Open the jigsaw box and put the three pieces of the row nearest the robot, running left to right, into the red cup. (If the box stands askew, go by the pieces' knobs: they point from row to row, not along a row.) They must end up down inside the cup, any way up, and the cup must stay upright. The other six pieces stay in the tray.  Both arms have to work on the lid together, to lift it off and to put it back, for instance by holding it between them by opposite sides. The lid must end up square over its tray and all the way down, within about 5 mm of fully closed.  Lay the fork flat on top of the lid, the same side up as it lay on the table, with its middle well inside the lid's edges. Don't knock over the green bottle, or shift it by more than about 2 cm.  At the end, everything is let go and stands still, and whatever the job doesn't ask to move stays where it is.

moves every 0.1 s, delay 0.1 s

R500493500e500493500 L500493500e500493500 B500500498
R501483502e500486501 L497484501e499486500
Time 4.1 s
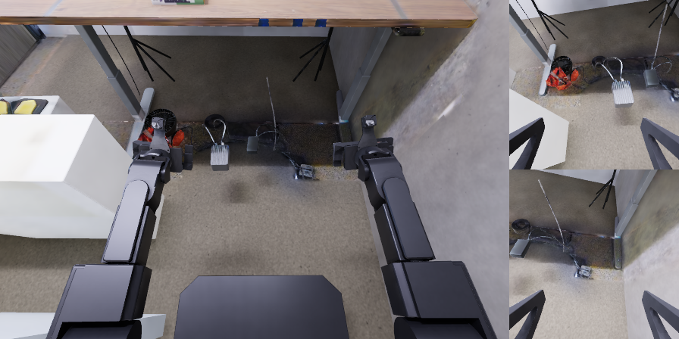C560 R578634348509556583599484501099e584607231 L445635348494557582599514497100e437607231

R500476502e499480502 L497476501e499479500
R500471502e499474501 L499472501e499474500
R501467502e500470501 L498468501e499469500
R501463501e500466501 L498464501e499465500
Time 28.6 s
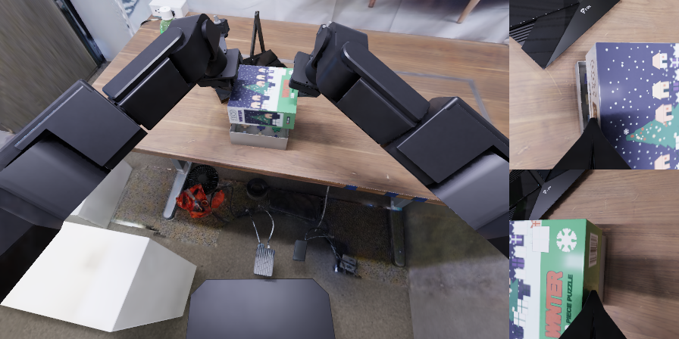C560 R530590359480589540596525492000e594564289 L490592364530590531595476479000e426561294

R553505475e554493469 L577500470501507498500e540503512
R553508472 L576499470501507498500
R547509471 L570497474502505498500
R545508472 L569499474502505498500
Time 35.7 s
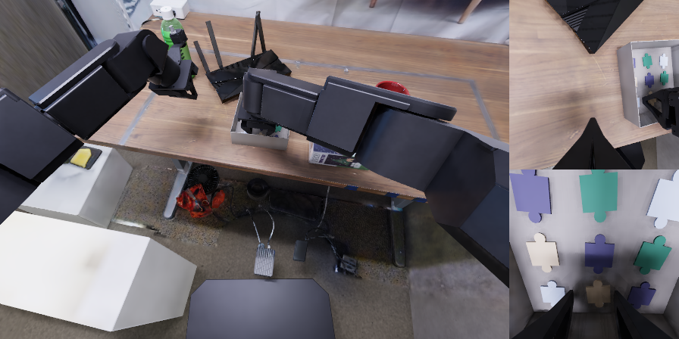C560 R504623351499600501599501484041e557553305 L463597362534589530592474472000e403555283

R502505501
R501504499
R501503499
R501503499
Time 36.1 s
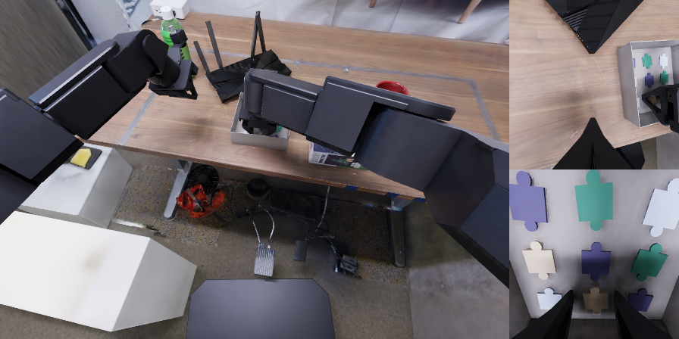C560 R505623352500600501599501484041e556553305 L463597362534589530592474472000e403555283

R501503499
R502503499
R502503499
R501503499
R503503499499500499478
R505503498499500499478
R505502499500500499489
R504502499
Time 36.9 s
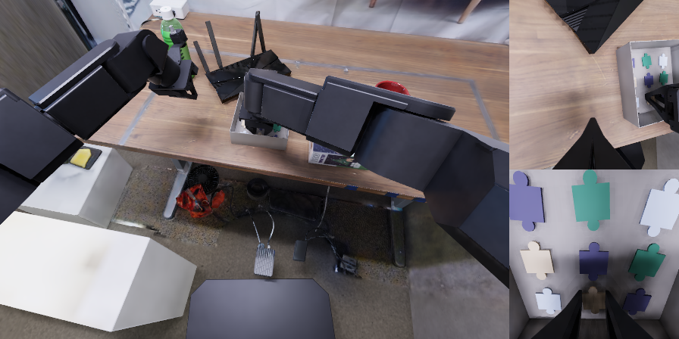C560 R505623352500600501599501484023e556553305 L463597362534589530592474472000e403555283

R503492503
R503482507501499500500
R504462509502499500507
R505444511
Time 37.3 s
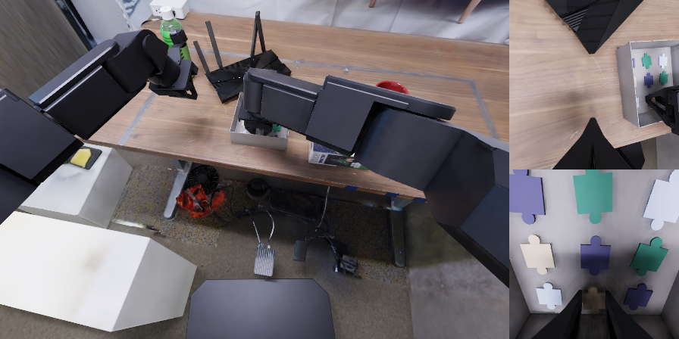C560 R504620350499600498599500484023e558550307 L463597362534589530592474472000e403555283

R516437517504498499500
R525442516503497499500
R548461516502497499500e544458507
R566474519502496499500e555463500
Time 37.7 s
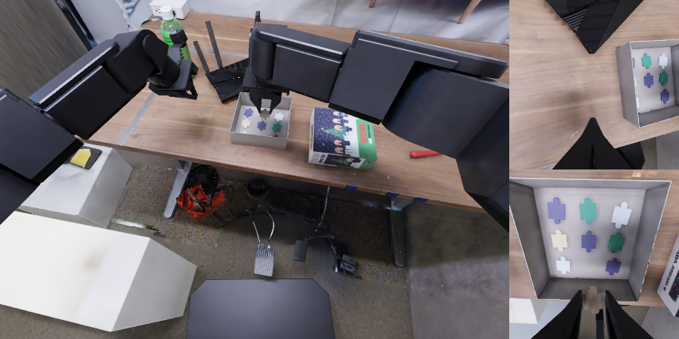C560 R511599354497600498599503488023e568537310 L463597362534589530592474472000e403555283

R581478523503497496500
R578480521502498498500
R571481518501496499500
R571479518500497499500e542470488
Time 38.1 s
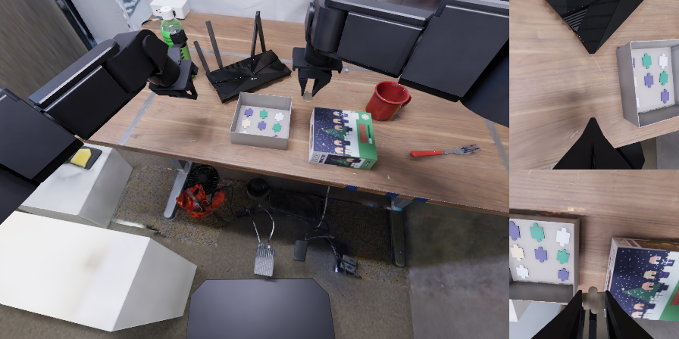C560 R540593362499600500600501495023e588527308 L463597362534589530592474472000e403555283

R574478519501498499500e538468487
R580476524503499497500
R581479521501500498500
R580482519500501498500
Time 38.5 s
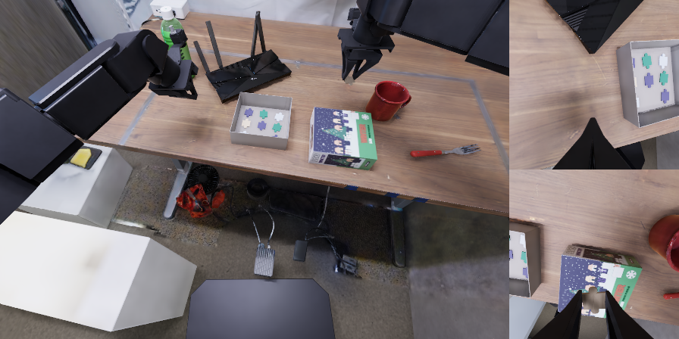C560 R565586369499600500600501505023e600519303 L463597362534589530592474472000e403555283

R579481520500501498500
R579479520501501499500
R564497516501503499500
R549515510501505499500e495500503
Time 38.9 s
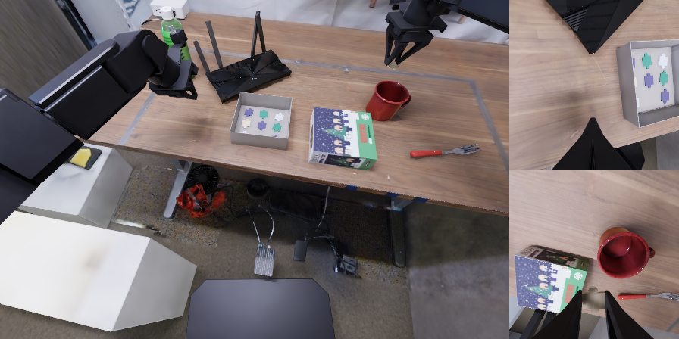C560 R590582376499600500600501509023e604516301 L463597362534589530592474472000e403555283

R526533504500504499500e489510506
R513544500499502497500
R501541497
R502533495497501498500
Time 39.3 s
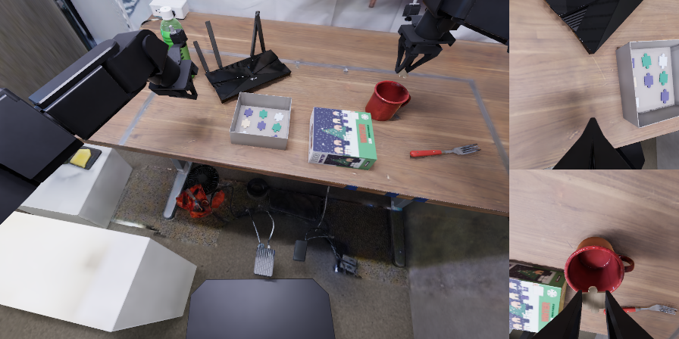C560 R595593378499600502600501507023e602518302 L463597362534589530592474472000e403555283

R507513499
R507502501
R506499501
R504499500
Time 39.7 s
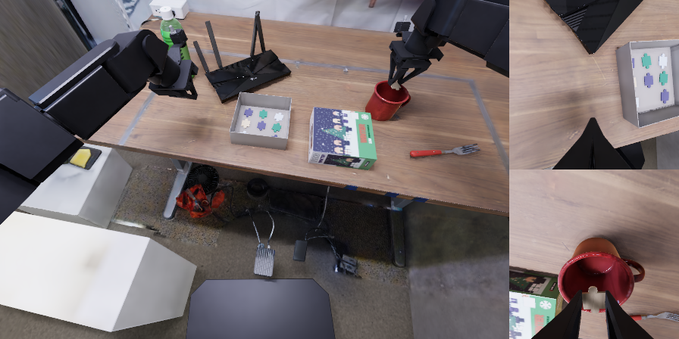C560 R596599377499600500600501506023e599522304 L463597362534589530592474472000e403555283

R504499500
R502499500
R502498501
R502498501
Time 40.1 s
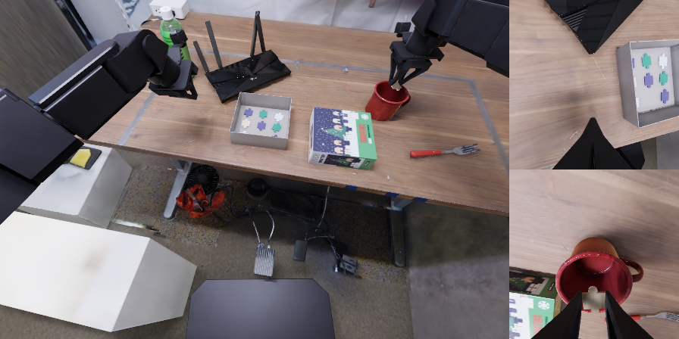C560 R596599377500600500600500506023e599522304 L463597362534589530592474472000e403555283

R502499500
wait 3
R500508497
R499517495500500501500
R499527495
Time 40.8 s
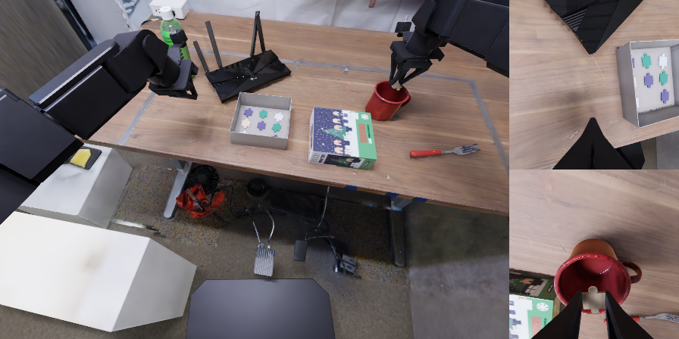C560 R596600378500600501600500506023e598523304 L463597362534589530592474472000e403555283

R500535494
R500532496
R499524498
R500512499500501500514
